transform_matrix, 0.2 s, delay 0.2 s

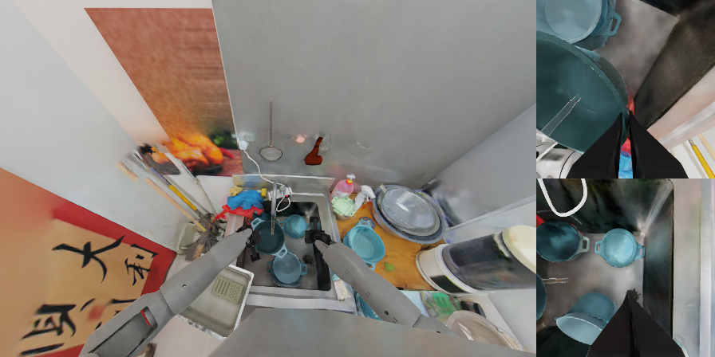R 447 -188 275, 46 0 -89, -1 -100 0, 0. L 407 141 281, 16 -7 -99, -31 94 -12, 10. Base. Camera 161 57 1159, 62 0 -79, 1 -100 0
right matrix: 0.888 -0.006 0.461 0.447 -0.006 -1.000 -0.002 -0.188 0.461 -0.001 -0.888 0.275; gripper: 0.000
left matrix: -0.939 -0.307 0.157 0.407 -0.321 0.944 -0.072 0.141 -0.126 -0.118 -0.985 0.281; gripper: 0.010
base: 0.000 0.000 0.000

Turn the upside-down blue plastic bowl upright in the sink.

right matrix: 0.887 -0.008 0.462 0.447 -0.007 -1.000 -0.004 -0.188 0.462 0.000 -0.887 0.275
left matrix: -0.970 -0.118 0.213 0.435 -0.125 0.992 -0.018 0.192 -0.209 -0.044 -0.977 0.316; gripper: 0.000
